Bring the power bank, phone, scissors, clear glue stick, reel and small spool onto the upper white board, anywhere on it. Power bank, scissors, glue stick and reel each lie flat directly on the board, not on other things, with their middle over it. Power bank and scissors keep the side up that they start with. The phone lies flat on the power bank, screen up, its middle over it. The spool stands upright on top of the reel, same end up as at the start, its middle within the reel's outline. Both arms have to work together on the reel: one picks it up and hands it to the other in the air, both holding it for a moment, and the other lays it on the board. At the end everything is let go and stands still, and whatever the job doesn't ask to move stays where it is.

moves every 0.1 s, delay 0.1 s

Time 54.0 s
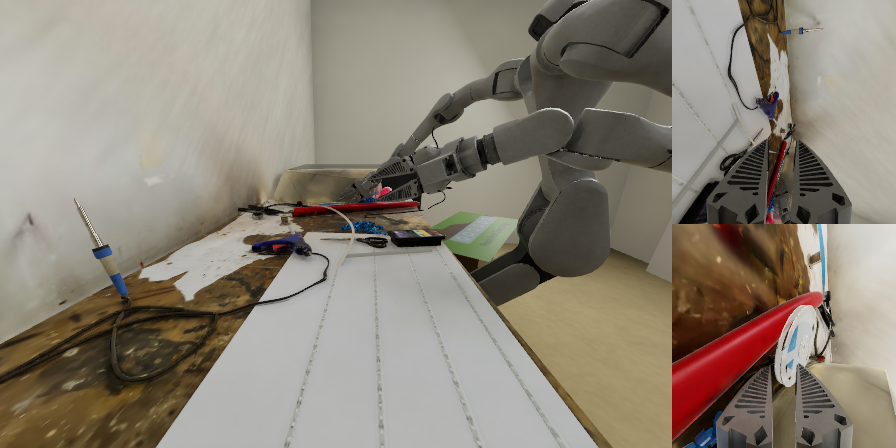C516 R501572593422562507439422513042e627465558 L521524415428536559466407515046e666491346

R498499498
R498499497
R498499497
R499500498
hold
R498499499
R498499499
R499499498
R499499498
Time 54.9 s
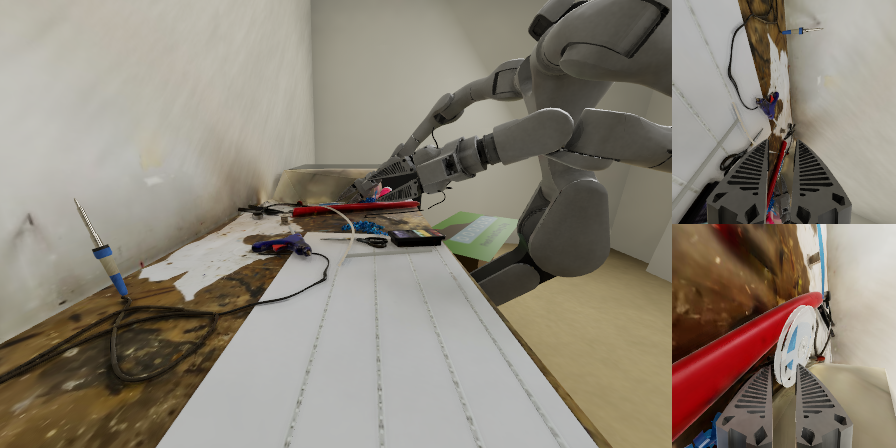C516 R501572593422562507439422513042e627465558 L521524415428536559466407515045e666491346

hold
hold
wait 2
R498495501498501503500
R496490501496503505500
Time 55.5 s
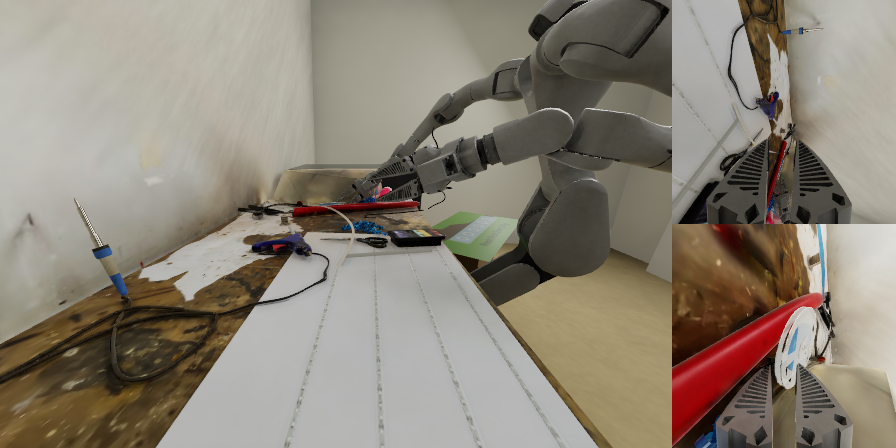C516 R500571592421561506440421514042e628466558 L521524415428536559466407515045e666491346

R496487500493504508495
R494484499492505510495
R495486501492505511495
R493486500492505511500
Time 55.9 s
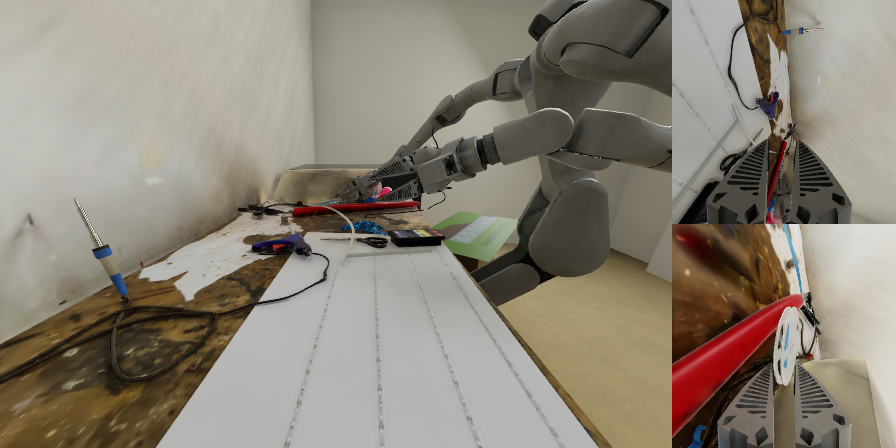C516 R497564593413550506453416526036e630468558 L521524415428536559466407515045e666491346

R496492501494504508500
R497495500495503505500
R499498500497502503466
R500500500499501501466
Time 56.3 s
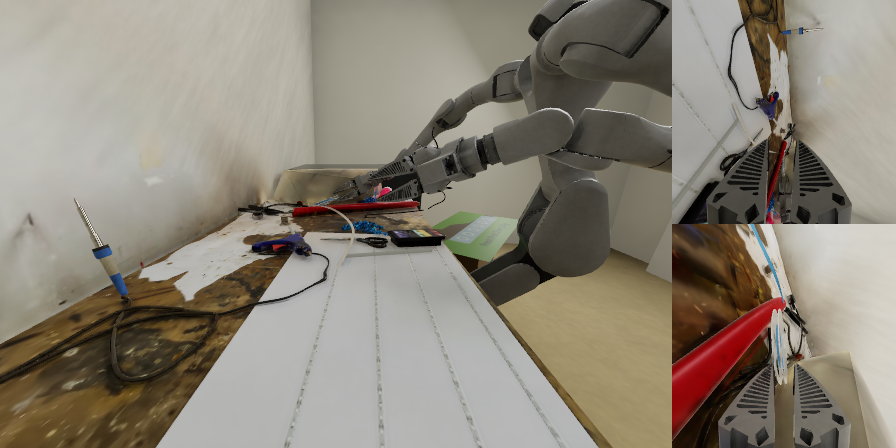C516 R495561593410543507462414534013e631471557 L521524415428536559466407515045e666491346

R501500500500500500487
R501500500500500500489
R500500500500500500489
R500500500500500500489
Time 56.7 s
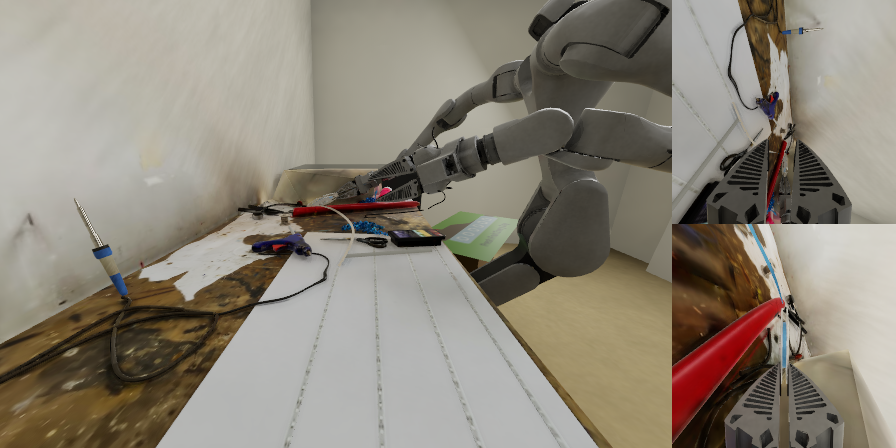C516 R496561593410543507462414534012e632470558 L521524415428536559466407515045e666491346

R500488500
R500476500
R503465500
R506459499
R506462498e528484504
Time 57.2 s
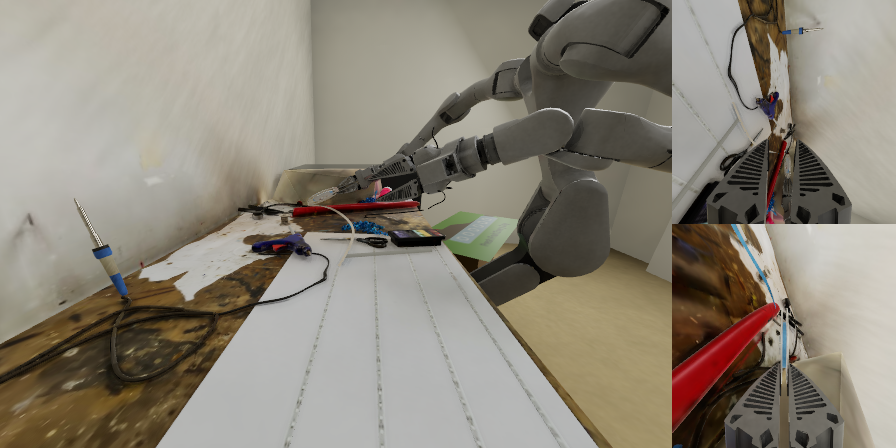C516 R497550591410543506461415535012e637464559 L521524415428536559466407515045e666491346

R506468497e527490501
R507484500
R503493502
R502501502
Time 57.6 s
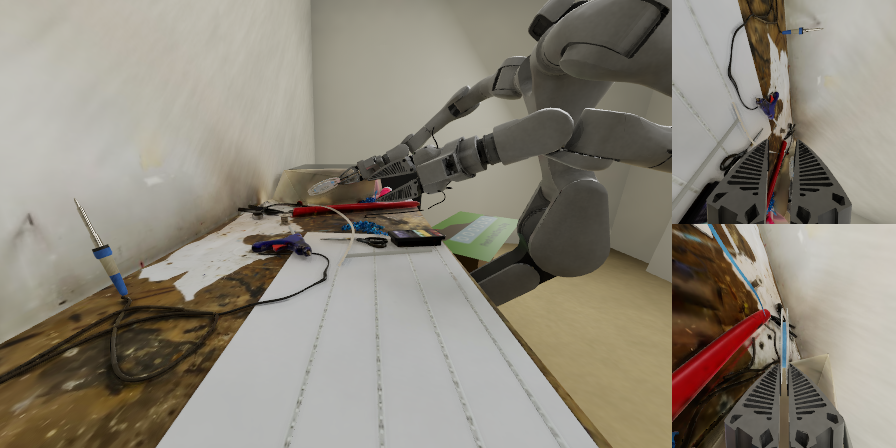C516 R498541590410542507463414535012e644460560 L521524415428536559466407515045e666491346

R502502501
R502503500
R501503500
R501502500
R502502500
R502503499
R501503500
R501502500
R502502500
R502503500
R502503500
R501502500
R502500487501498500490
R503498475501497500490
R504492460500496502490
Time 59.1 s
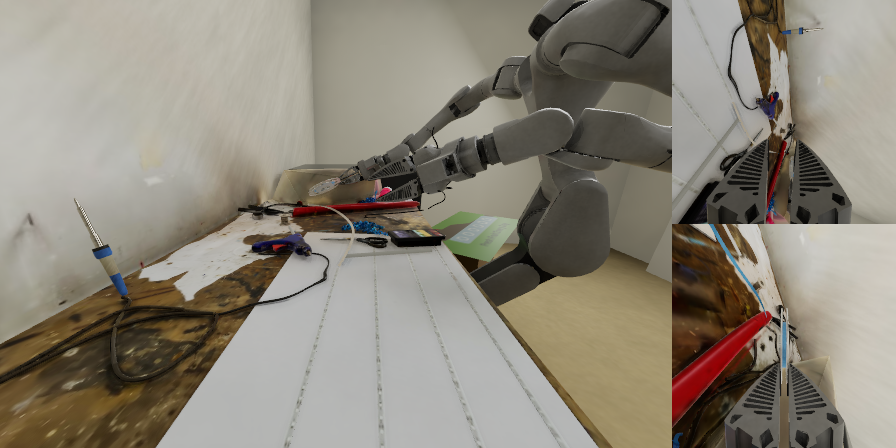C516 R499542585410543505461414534012e646460560 L521524415428536559466407515045e666491346

R504487450500495503490
R504487445500494503490
R504487445500494503490
R504489444500494502490
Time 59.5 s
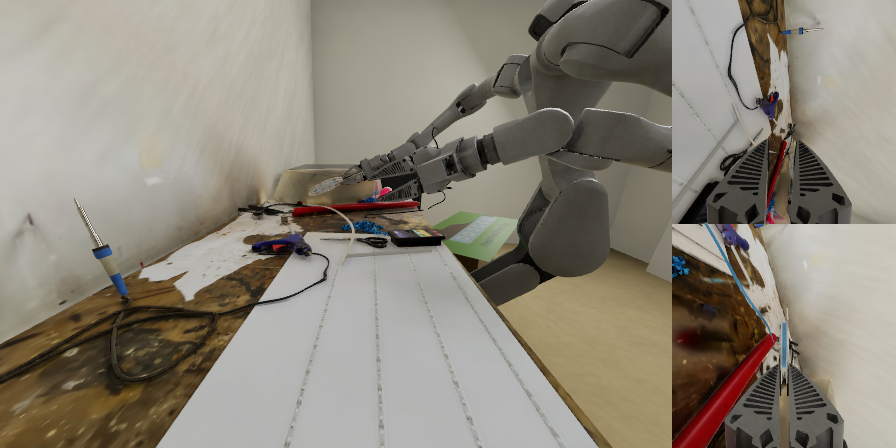C516 R501538563408540497461413531012e651458559 L521524415428536559466407515045e666491346

R504490444500494503490
R504492443500494503490
R505496442500494502490
R505497442501493502490
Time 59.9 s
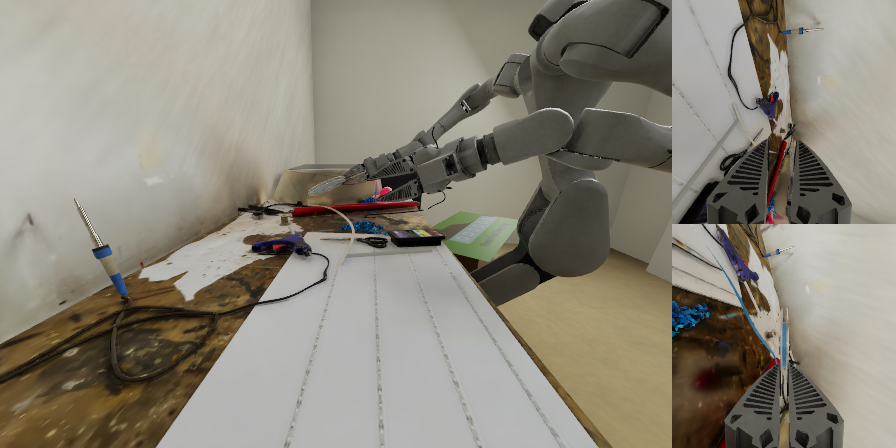C516 R502535539408537489462412528012e653458559 L521524415428536559466407515045e666491346

R505499441501493503490
R506502439500493502490e483495503
R507504438500493501490e479495503
R505500439500493502490
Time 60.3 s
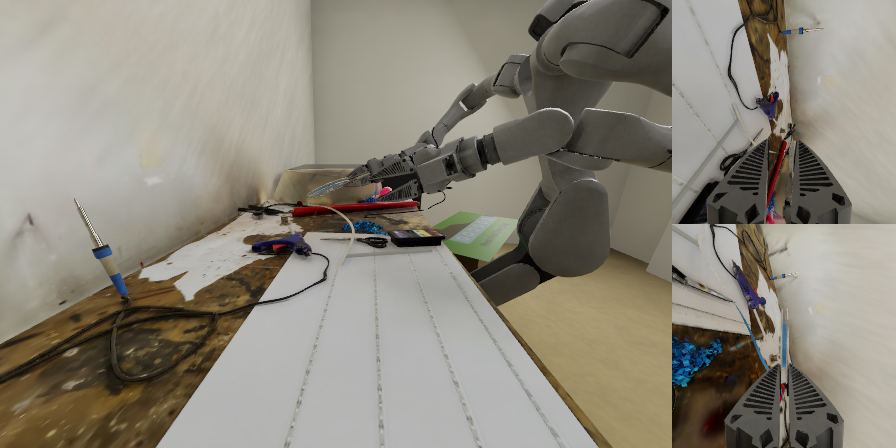C516 R504534515408533481462410524012e648458560 L521524415428536559466407515045e666491346

R505501439500493502490
R506502438500493502490
R507502438499493501490
R508503438499493501490
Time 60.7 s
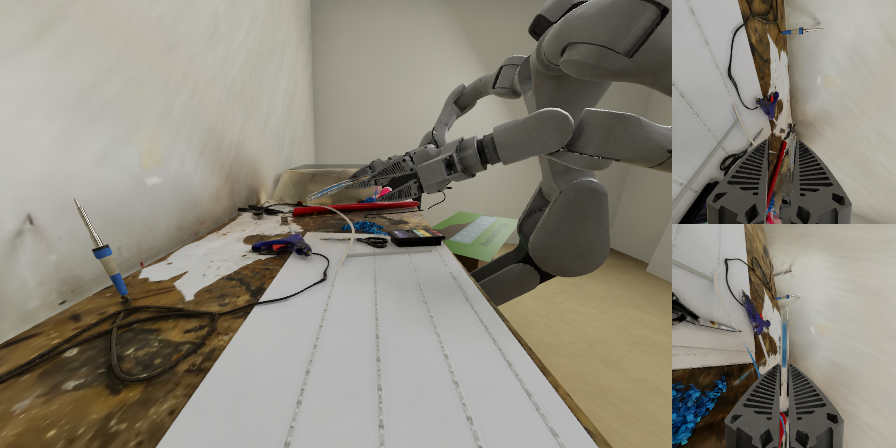C516 R506533491409530472463409521012e638459560 L521524415428536559466407515045e666491346

R507503438500493502490e472519495
R508504437500493501490e471523492
R510506437500493501490
R509504439499493501490
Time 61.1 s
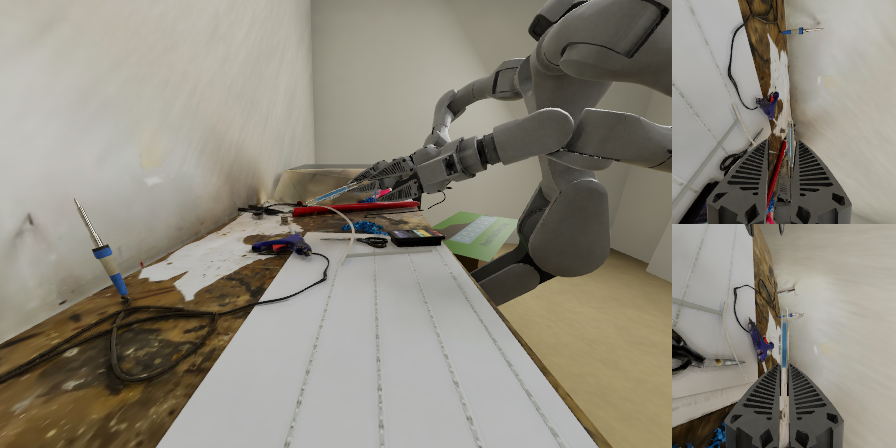C516 R507532467411527464465408517012e626465557 L521524415428536559466407515045e666491346

R508504440499494501490
R507502453500495501490
R507503464500496501490e486518489
R503501482e496512494
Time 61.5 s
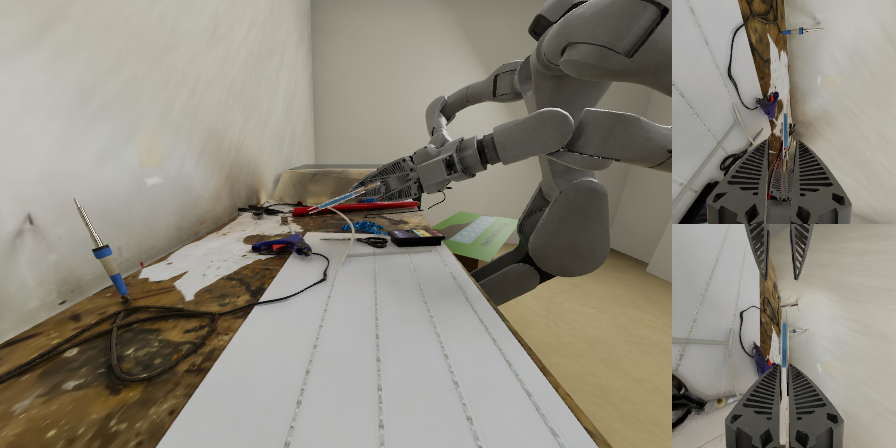C516 R509532449413525458466407515012e616471553 L521524415428536559466407515045e666491346

R504504493
R501501498
hold
hold
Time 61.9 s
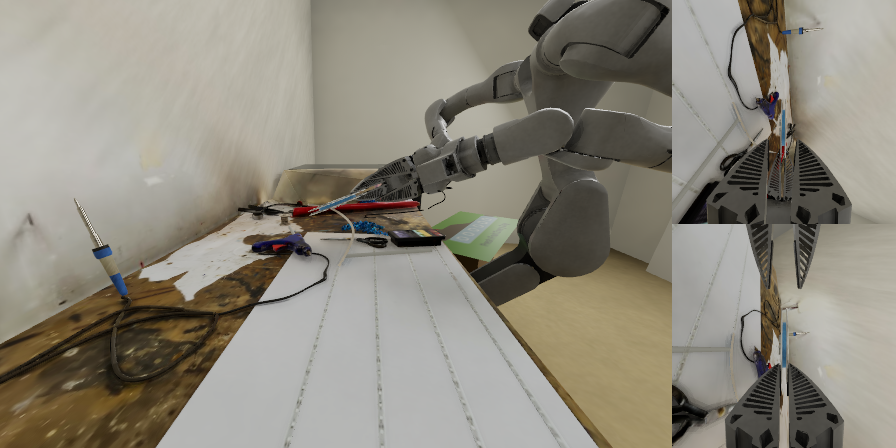C516 R510533447413526457465408515012e615474552 L521524415428536559466407515045e665492346

hold
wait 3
L494503505
L488506511
L482508513
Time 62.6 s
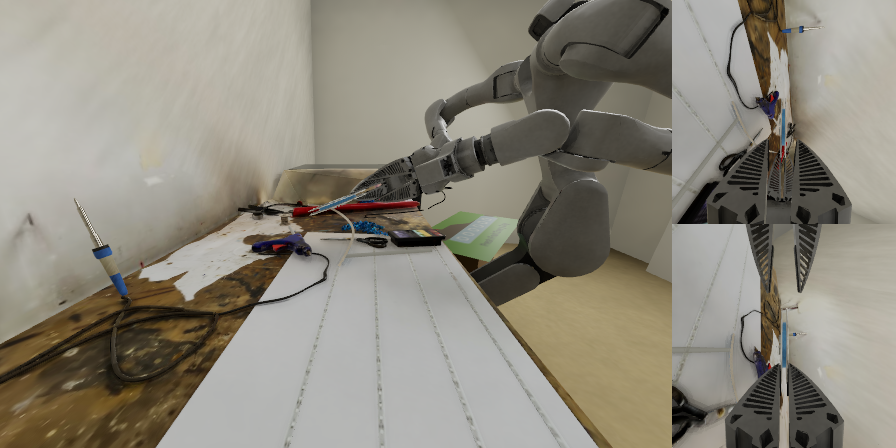C516 R510533447413525457465407515012e615474552 L520525417428537559465407515045e663494346

L482508512e479519494
L487504508e485510492
L490504506
L489505507
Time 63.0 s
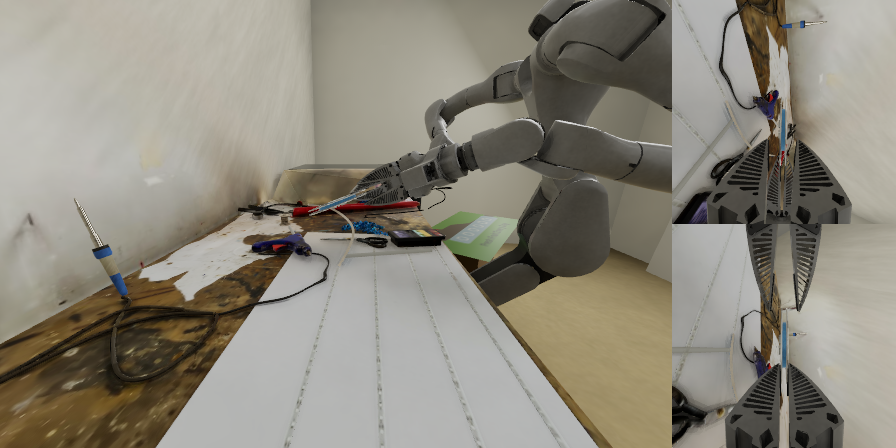C516 R510533447413525457465407515012e615474552 L514527421428536559466407515045e657501345

L490505506
L492503504
L493503503
L494503503
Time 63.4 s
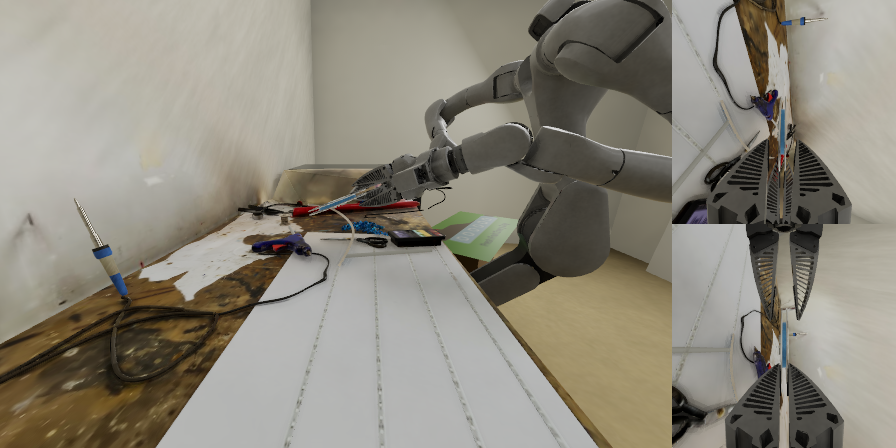C516 R510533447413525457465407515012e615474552 L511529424428536559466407515045e654504346

L495503503
L495503502
L495503502
L495503502
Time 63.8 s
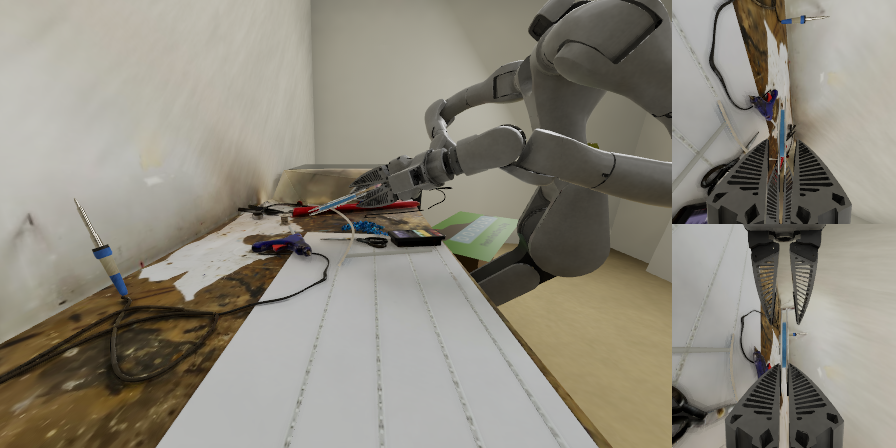C516 R510533447413525457465407515012e615474552 L510529425428536559466407515045e652506346

L496502501
L498502500
L499502500500500500460
L499502500500500500460
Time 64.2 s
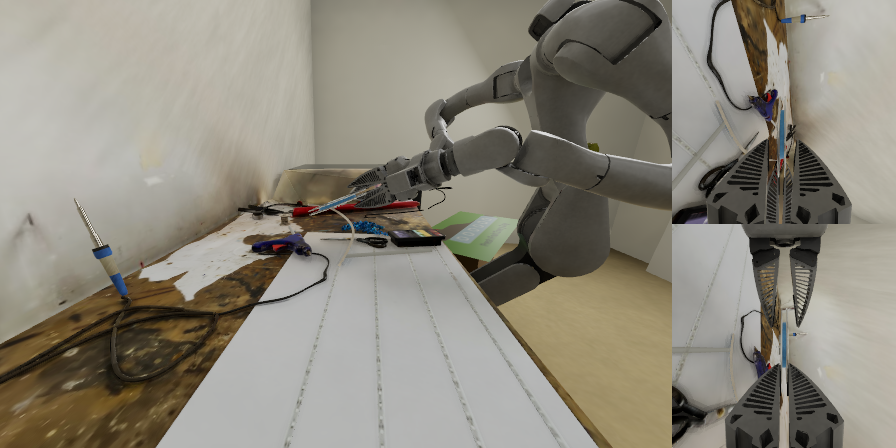C516 R510533447413525457465407515012e615474552 L509530425428536559466407515026e651507346

L500500500500500500475
L500500500500500500487
L500500500500500500487
L500500500500500500487
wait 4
R500500500500500500534
R500500500500500500534
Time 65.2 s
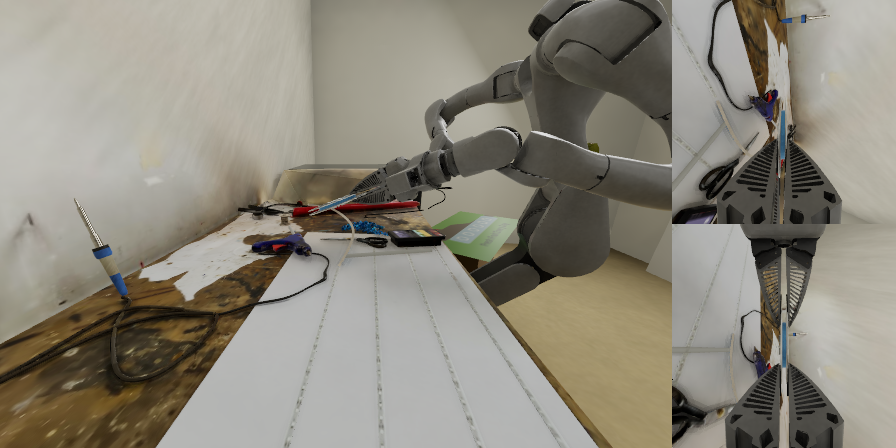C516 R510533447413525457465407515019e615474552 L509530425428536559466407515013e651507346

R500500500500500500526
R500500500500500500505
hold
hold
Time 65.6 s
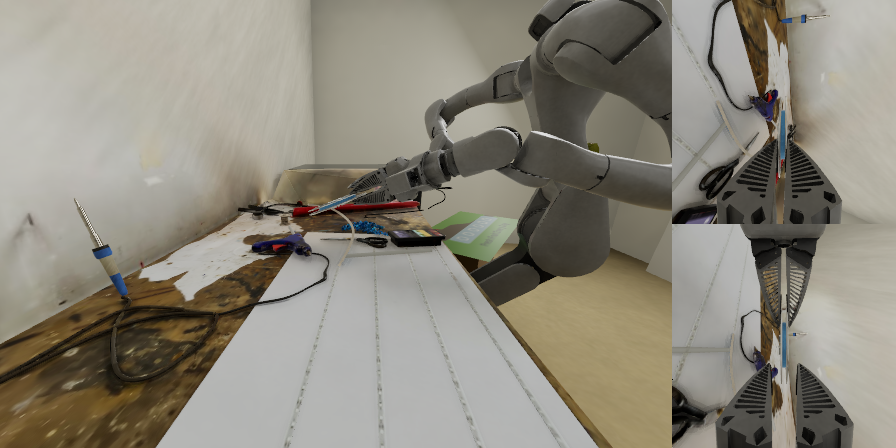C516 R510533447413525457465407515044e616473553 L509530425428536559466407515013e651507346

hold
R510496505
R519492509
R528488516
R533484520
R526484519 L504504491499500501490
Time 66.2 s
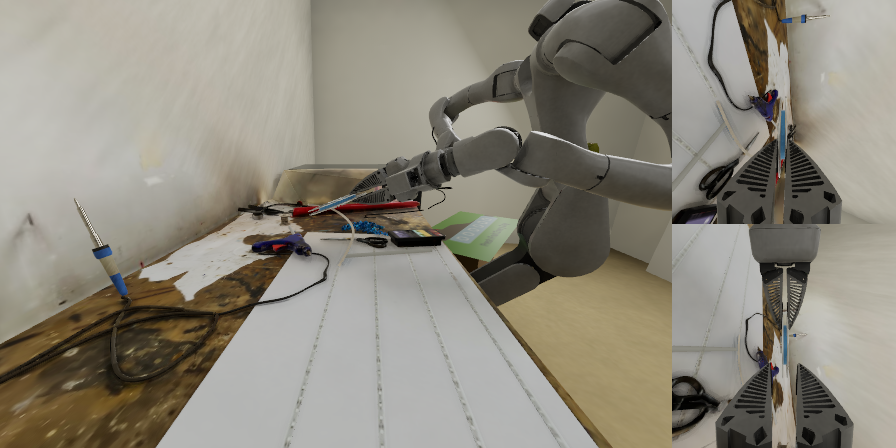C516 R521530451414526456465408515044e623469556 L509530425428536559466407515013e652506346

R518485515 L509508482
R509491507 L518516471498501500490
R502496503e510499502 L523520463498501500490
Re506501501 L527524459498501500490
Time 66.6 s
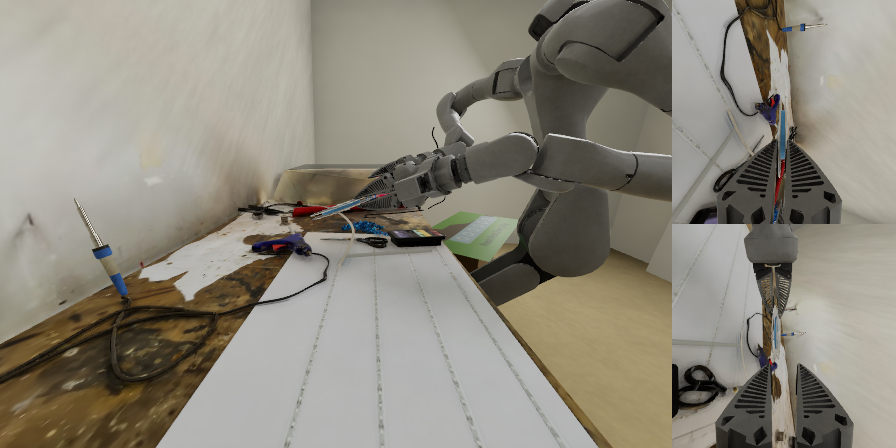C516 R526526455413525457466407515044e631465559 L514534414427536558468407517013e657498342

L528525458498502500490
L528525457498502500490
L527523458498501500490
L525525460497501500490
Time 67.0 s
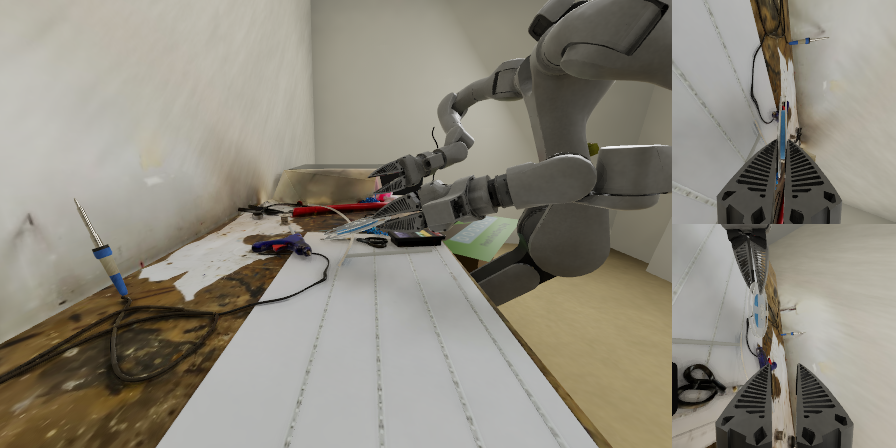C516 R526526455413525457466407515044e632465559 L523542396427536558470407520013e664486339

L524526462
L517529474499501500490
L510531486
L503524495
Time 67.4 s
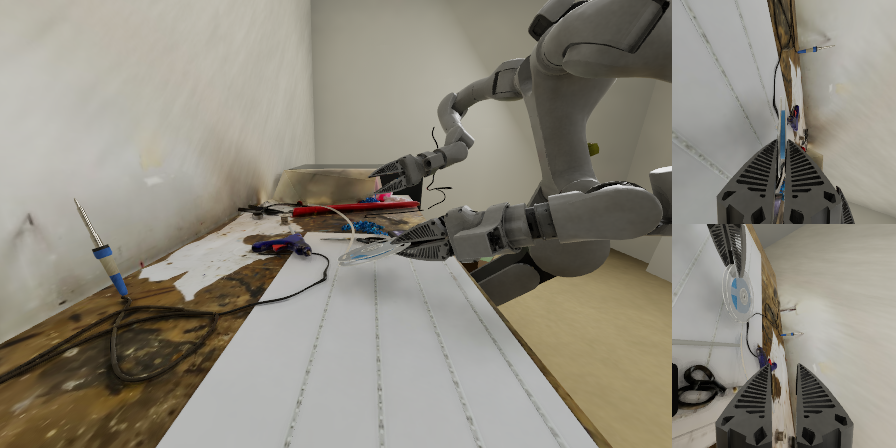C516 R526526455413525457466407515044e632465559 L530554385428537558471407523013e665483338

L501519500
L500514502
L500510502
L500505501500500500521
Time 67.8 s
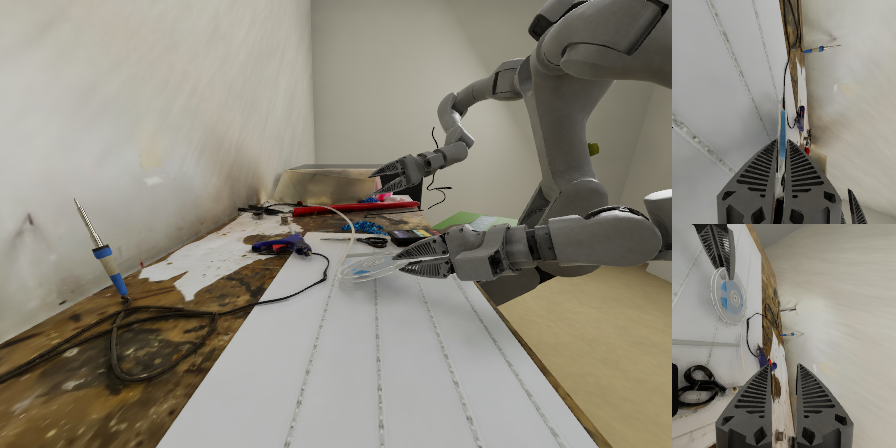C516 R526526455413525457466407515044e632465559 L531560384428537558471407523013e664486339

L500501501500500500521
L500500501500500500518
L500500501500500500506
Le499498496
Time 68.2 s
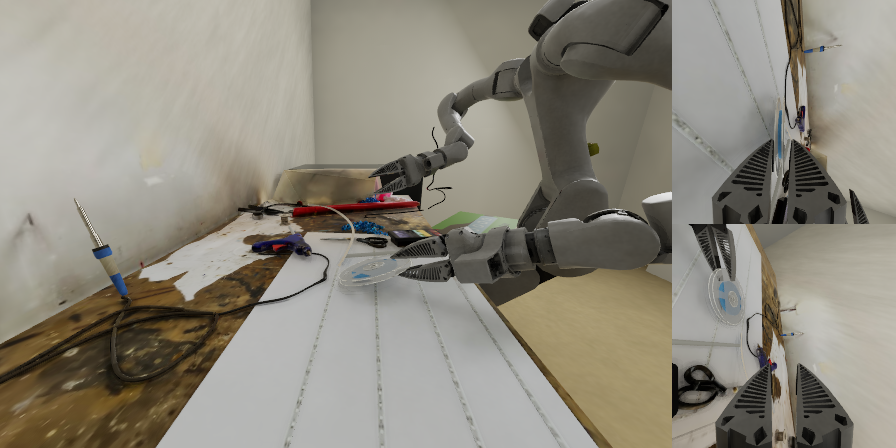C516 R526526455413525457466407515044e632465559 L531561384428537558471407523029e664487339

Le498498496
hold
L501506499
L503512497
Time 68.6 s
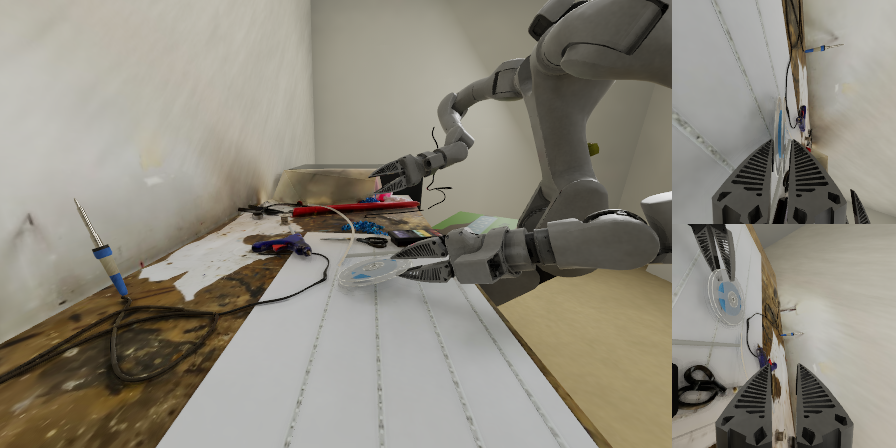C516 R526526455413525457466407515044e632465559 L531561385428537558471407523029e663487338

L505518495
L505518496
L508514495
L512511492
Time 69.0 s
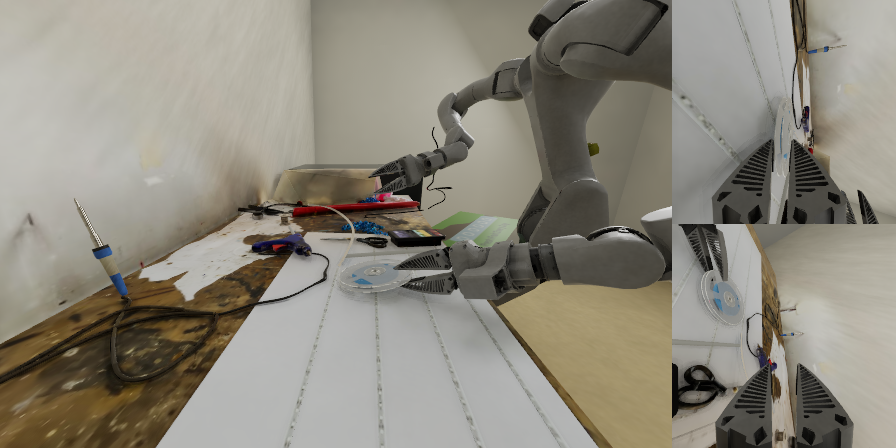C516 R526526455413525457466407515044e632465559 L533568382427537558471407523029e663487338

L517507488
L521504485
L521503485
L519503486
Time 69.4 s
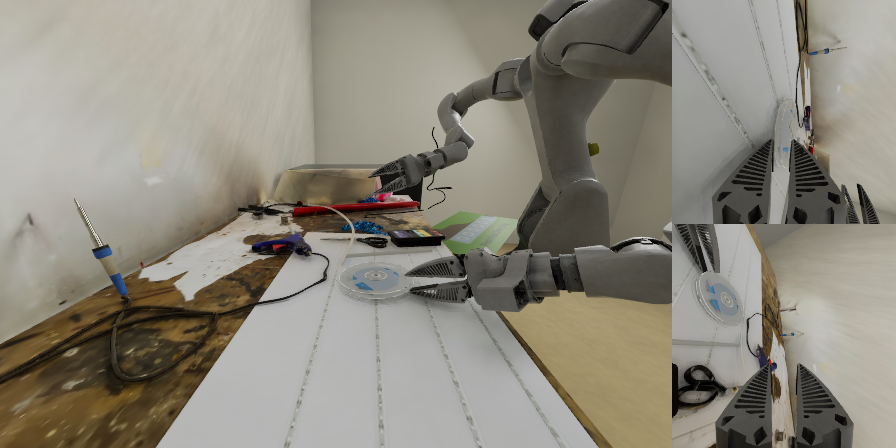C516 R526526455413525457466407515044e632465559 L539569377427536558472407523029e664485337

L512503491
L506503496
L503502499
L502501500
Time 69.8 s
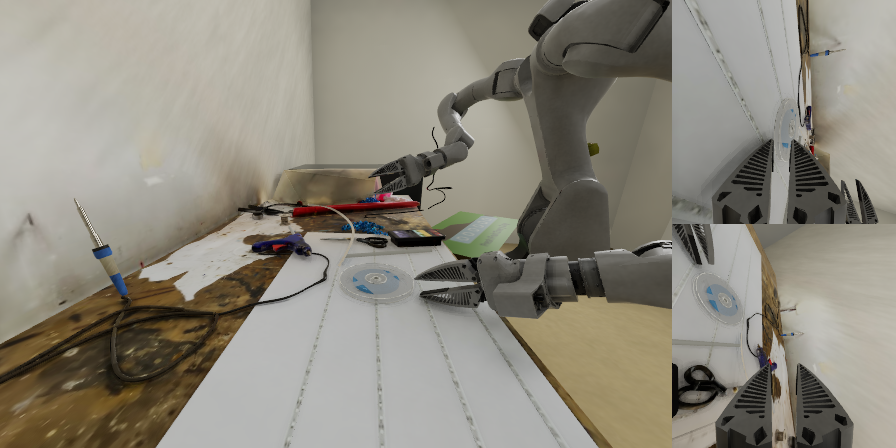C516 R526526455413525457466407515044e632465559 L542569375427537558471407523029e665482337

L502501500
L502501500
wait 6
R492503507496503498500 L503490496
R484506514493506497500 L506479493
R474509524489511496505 L502467483
R468512530486514494505 L497461473
